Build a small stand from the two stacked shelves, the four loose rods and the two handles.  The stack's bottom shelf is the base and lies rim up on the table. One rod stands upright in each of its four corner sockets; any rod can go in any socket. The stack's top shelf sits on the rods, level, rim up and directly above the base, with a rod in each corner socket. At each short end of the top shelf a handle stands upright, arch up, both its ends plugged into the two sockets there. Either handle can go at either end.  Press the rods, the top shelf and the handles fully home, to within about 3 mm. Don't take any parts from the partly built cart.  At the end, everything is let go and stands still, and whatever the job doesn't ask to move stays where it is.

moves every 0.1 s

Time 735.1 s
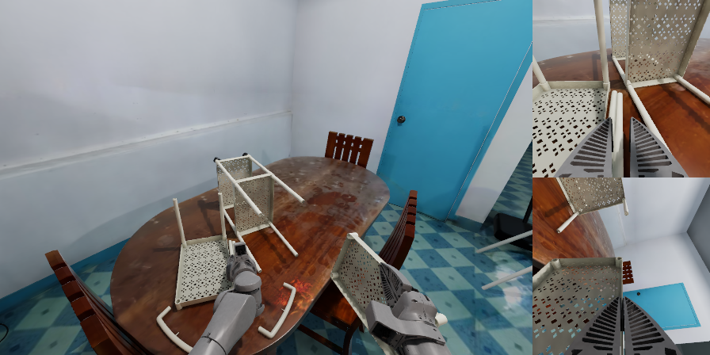C526 R583619356516512598522403508002e616579212 L472671412478551583597501525028e448606269 E500527

L500501511
L500501511
L499501511
L500499508
L500500506
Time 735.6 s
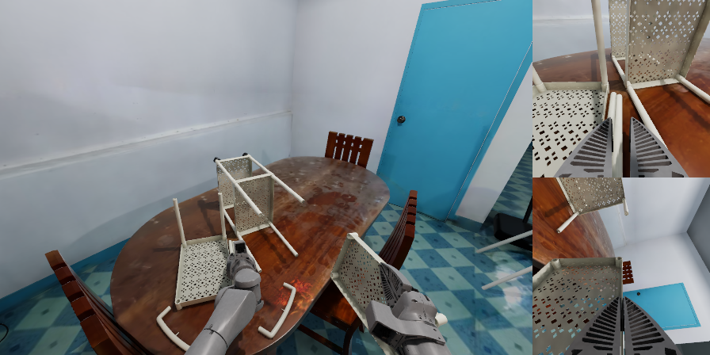C526 R583619356516512598522403508002e616579212 L471672416478551583597501525028e449605272 E500527

L500502506
L500502506
L501502504
L501503503
L501503502
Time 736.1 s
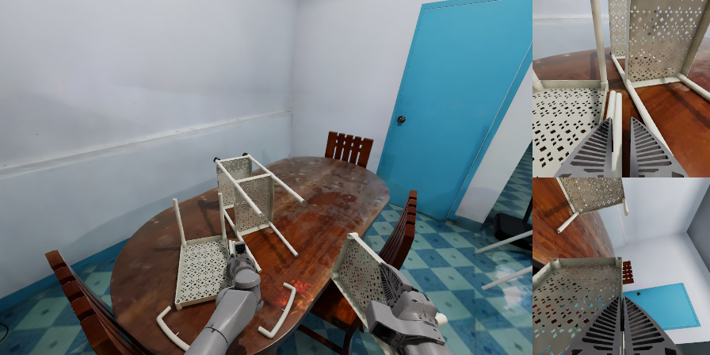C526 R583619356516512598522403508002e616579212 L471674417479551584597500525028e449604274 E500527

L501502503
L502503502
L503503501
L503504501e496498505
L503504501e496498505
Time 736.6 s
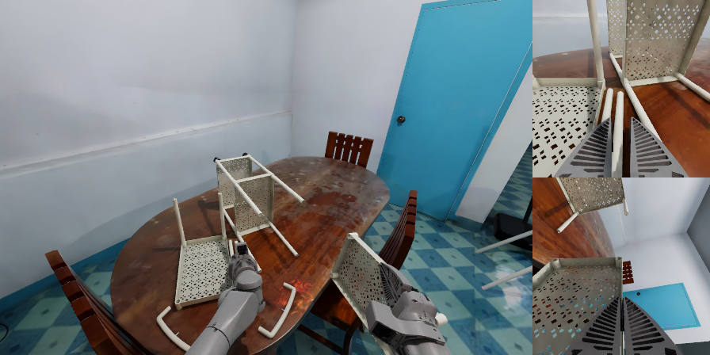C526 R583619356516512598522403508002e616579212 L473676417479551584597500524028e449603275 E500527

L498501502
L499499503
L501500502
L502500503
L503500503
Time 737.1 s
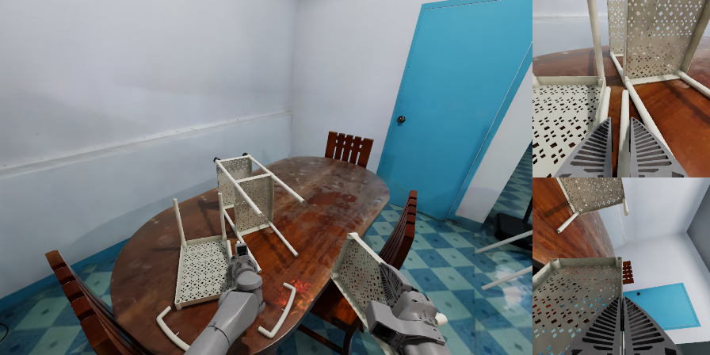C526 R583619356516512598522403508002e616579212 L472677417479551583597500525028e449603276 E500527

L503499503
L503499502
L503499503
L503499503
L502498503
